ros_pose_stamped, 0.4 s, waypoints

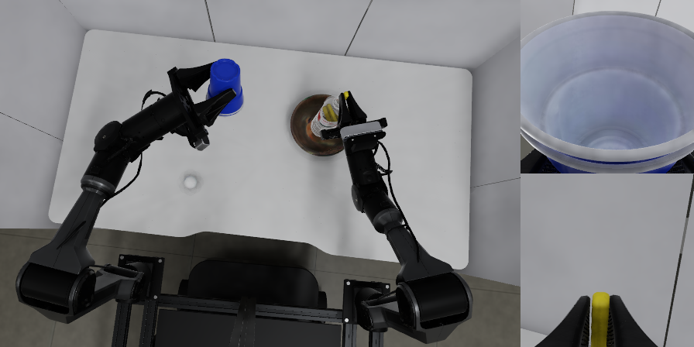R 461 -161 265, 95 30 0, 30 -95 1, 8. L 400 93 433, 55 -81 23, 84 51 -21, 55. Camera 155 -1 1017, 16 2 -99, 11 -99 0
right_pose: {position: {x: 0.4612, y: -0.1607, z: 0.2652}, orientation: {x: -0.697, y: -0.111, z: -0.700, w: 0.105}}
right_gripper: {position: 0.0084}
left_pose: {position: {x: 0.3995, y: 0.0935, z: 0.4334}, orientation: {x: 0.231, y: 0.578, z: -0.439, w: 0.648}}
left_gripper: {position: 0.0553}

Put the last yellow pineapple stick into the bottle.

right_pose: {position: {x: 0.4599, y: -0.1609, z: 0.2550}, orientation: {x: -0.705, y: -0.111, z: -0.692, w: 0.106}}
right_gripper: {position: 0.0022}
left_pose: {position: {x: 0.3995, y: 0.0932, z: 0.4332}, orientation: {x: 0.232, y: 0.578, z: -0.439, w: 0.648}}
left_gripper: {position: 0.0539}
